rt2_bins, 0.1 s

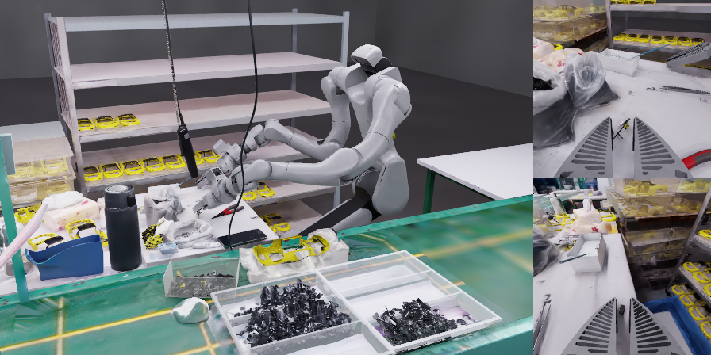R 562 -388 20, 80 -8 -59, -10 -100 0, 20. L 630 -102 29, 30 -75 -59, -93 -37 0, 35. Camera 1021 1680 814, -33 -88 -34, -94 35 0

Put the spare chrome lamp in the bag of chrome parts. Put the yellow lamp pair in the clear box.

0 128 128 128 128 128 128 213 128 128 128 128 128 128 179
